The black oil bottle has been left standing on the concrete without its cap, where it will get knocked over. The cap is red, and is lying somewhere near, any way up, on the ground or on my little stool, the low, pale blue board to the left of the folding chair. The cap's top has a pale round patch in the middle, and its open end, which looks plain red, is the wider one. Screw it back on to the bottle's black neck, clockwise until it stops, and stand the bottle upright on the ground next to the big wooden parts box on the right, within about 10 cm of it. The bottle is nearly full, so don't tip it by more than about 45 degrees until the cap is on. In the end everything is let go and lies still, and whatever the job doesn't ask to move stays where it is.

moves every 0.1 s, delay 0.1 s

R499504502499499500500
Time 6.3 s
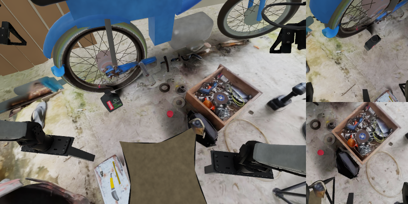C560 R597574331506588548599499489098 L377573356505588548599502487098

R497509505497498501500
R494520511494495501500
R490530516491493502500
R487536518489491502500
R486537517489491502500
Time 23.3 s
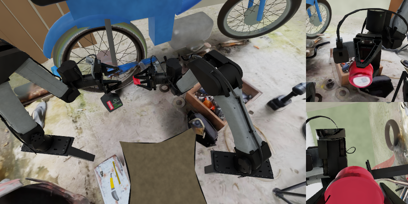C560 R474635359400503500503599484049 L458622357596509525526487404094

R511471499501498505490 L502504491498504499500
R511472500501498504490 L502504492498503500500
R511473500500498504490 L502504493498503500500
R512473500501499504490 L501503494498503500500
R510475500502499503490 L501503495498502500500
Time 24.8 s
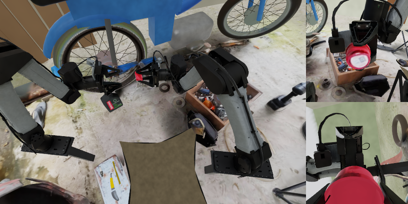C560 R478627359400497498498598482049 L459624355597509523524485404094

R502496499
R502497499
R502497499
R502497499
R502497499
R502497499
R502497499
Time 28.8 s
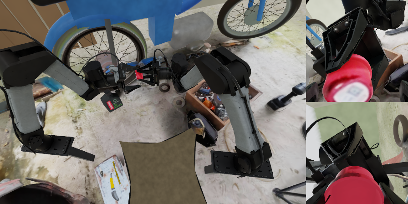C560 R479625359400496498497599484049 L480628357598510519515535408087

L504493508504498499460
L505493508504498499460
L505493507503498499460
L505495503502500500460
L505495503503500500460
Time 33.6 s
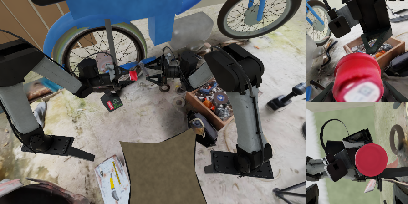C560 R488624362400500506499600491080 L470632362593524527519530407049

R498515506522514488506 L464511508493496516490
R499518506522514485500 L465510511494495516490
R502520506522513483506 L467506515496495516490
R504520505522512482505 L468503521498494516490
R506521503522510481506 L467502524499494516490
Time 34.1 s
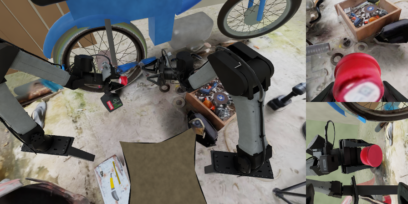C560 R486628363403514522517598513089 L454644365580555525521514403049

R508523501521509479500 L467503525498494516490
R510525499520508478505 L466504524497494517490
R512525498519506478500 L466506524497494518490
R514525497518504477500 L465511524496494518490
R516526496518503476500 L464517523494493519490
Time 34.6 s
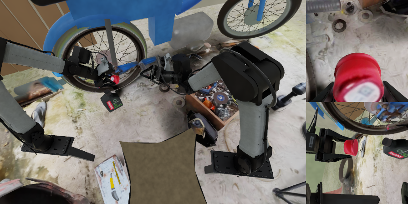C560 R488634363412531534543585532096 L440649372561576524528507404049

R517525494518502476500 L462523520492493520490
R517525492517500475500 L462523519491493521490
R519525491515499474500 L461522520491493521490
R520524491515498474500 L461522521491493521490
R520522491514498476500 L460523520490493521490
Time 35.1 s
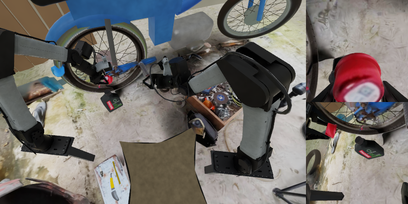C560 R492641360424549542565561546096 L426657379535592515537501407049

R520522491512497477500 L460522518490493520490
R517519492508498483500 L471516513494496514490
R514516494505499488500 L474515511496497512490
R511514494502499491500 L477515509495497511490
R510515493501499492500 L478517507494497511490
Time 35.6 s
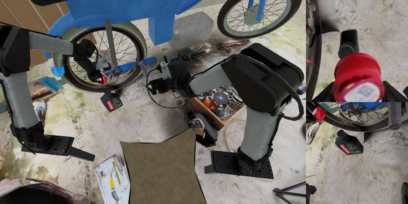C560 R497644358434558547573539555096 L415664385514599507544500410049

R508513493500499494500 L482514504495497509490
R507512493499500496500 L485512503496498507490
R507512494498500497500 L487510503497498505490
R506512493498500497500 L487511502496497505490
R506512493497500498500 L488511500496498505490
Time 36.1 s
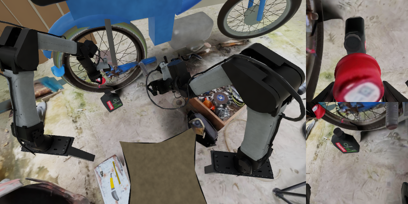C560 R497645358435560548574535557096 L410669387504600503546501411049

R506512493497501498500 L490510500497498504490
R506512493497501498500 L491509499497498503490
R506512493497501498500 L492510499497498502490
R506511494497501498500 L493510498497498502490
R506511494497500498500 L494508498497498501490
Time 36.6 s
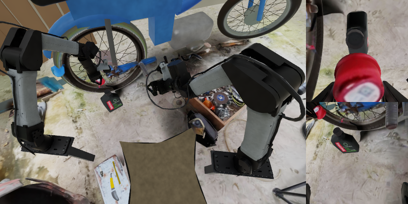C560 R498645358436560548574535557096 L408672388501600501547501412049

R504509495 L495505498
R504509495 L495503499
R504508496 L495503498
R504509496 L496503498
R504508496 L496503497
R504508496 L496503497
R504508496 L496503497
R504508496 L496503497
R504509496 L496503497
R504508496 L496503497
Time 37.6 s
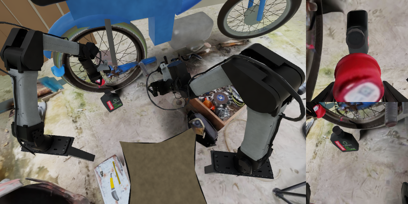C560 R498646357436561547575535557096 L408673388500600501548500412049

R503506498 L496503497
R502505498 L497503498
R502505499 L498502499
R502505499
R502505499
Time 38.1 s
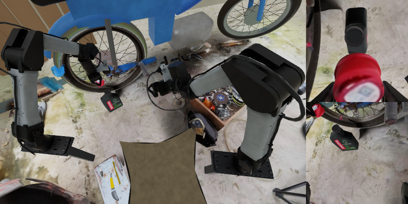C560 R498646357436561547575535557096 L407673388500600499549499413049

R502505499
R502505499
R502505499
R502505499
R502504499
R501504499
R501504499
R501503499
R501503499
R501503499 L500504500
R501503500 L500507500
R501503500 L500506500
R500503500 L501506500
R500503499 L501507502
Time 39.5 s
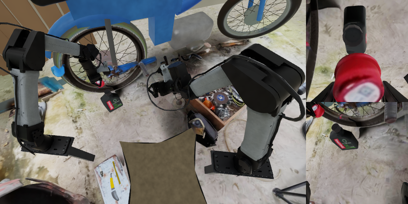C560 R499647356436562547575535556096 L407675387499600497549498413049

R500503499 L502507503
R501503500 L502508502
R501502500 L502508503
R500502500 L502507504
R500502500 L502508503
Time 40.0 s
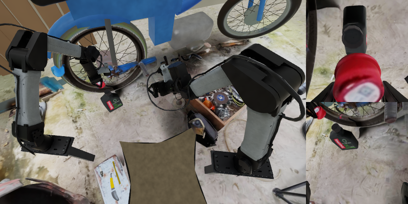C560 R499647356436562546575535556096 L407678387499600497549498413049

R500502500 L502508503
R500502500 L502507503
R500502500 L502508503
R501502500 L502508503
R500502500 L502508503
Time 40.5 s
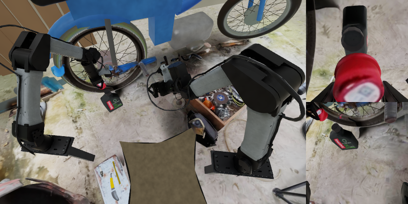C560 R499647356436562546575535556096 L407681387499600497549498413049

R500502500 L502508502
R500502500 L502508503
L502508502
R500502500 L502508502
R500502500 L502508502
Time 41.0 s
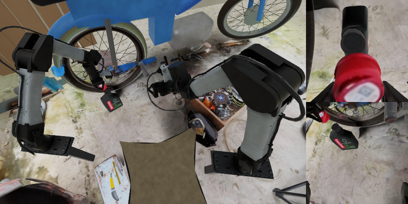C560 R499647356436562546575535556096 L407685387499600497549498413049

R500502500 L502508502
R500502500 L502508502
R500502500 L502508502
R500502500 L502508502
L502508502
